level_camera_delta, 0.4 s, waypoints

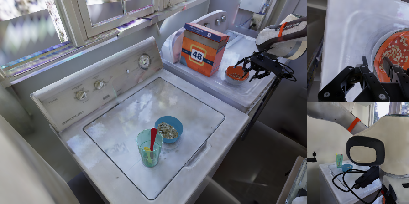R 510 607 761, -18 98 12, -80 -22 56, 36. Camera 660, 0 72 69, 100 0 0

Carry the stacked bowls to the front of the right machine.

R502480497500499500502
